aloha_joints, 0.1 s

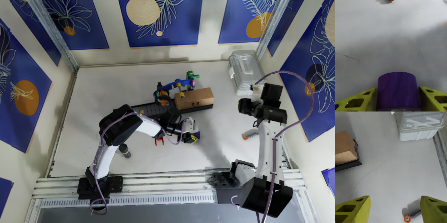R joints -19 54 54 -47 -9 -8, 268 -368 227, 68 -8 -73, -12 -99 0, 50. L joints -52 126 61 27 37 26, 230 -151 23, -8 -87 -49, -100 9 -1, 39. Camera -196 -23 941, 53 1 -85, -3 -100 -3
[-0.900, 2.191, 1.066, 0.471, 0.639, 0.456, 0.42, -0.324, 0.936, 0.950, -0.829, -0.157, -0.148, 0.53]

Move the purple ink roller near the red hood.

[-0.908, 2.194, 1.070, 0.469, 0.665, 0.452, 0.30, -0.324, 0.936, 0.950, -0.829, -0.157, -0.147, 0.54]
